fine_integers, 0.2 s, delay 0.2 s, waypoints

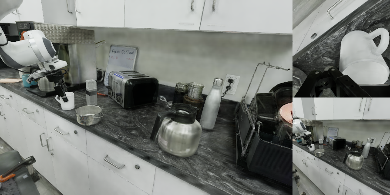R 435 328 58, 27 -14 -95, 46 89 1, 71. Camera 128 -471 379, 74 58 -35, 64 -76 9
43535,32849,5812,6790,27557,-985,7113

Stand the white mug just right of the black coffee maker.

43685,34539,9012,6831,27538,-1074,3053
